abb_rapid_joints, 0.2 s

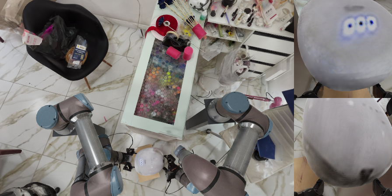R joints 224 -22 118 -189 -130 227, -293 -122 536, 44 47 -77, 90 -16 41, 88. L joints -67 -6 130 -242 -63 -230, -272 83 526, -21 -58 -79, -97 20 11, 88. Camera -182 -13 1858, 27 -2 -96, -8 -100 -1
T_ROB_R: MoveAbsJ [224.3,-22.1,118.4,-189.3,-130.4,227.1], vmax, fine, tool0;
T_ROB_R: g_MoveTo 87.6;
T_ROB_L: MoveAbsJ [-66.8,-6.4,130.1,-242.1,-62.7,-229.9], vmax, fine, tool0;
T_ROB_L: g_MoveTo 87.6;

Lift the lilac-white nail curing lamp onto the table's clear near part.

T_ROB_R: MoveAbsJ [224.1,-33.6,124.9,-183.7,-130.5,228.7], vmax, fine, tool0;
T_ROB_L: MoveAbsJ [-64.6,-16.9,138.3,-242.0,-63.6,-226.8], vmax, fine, tool0;
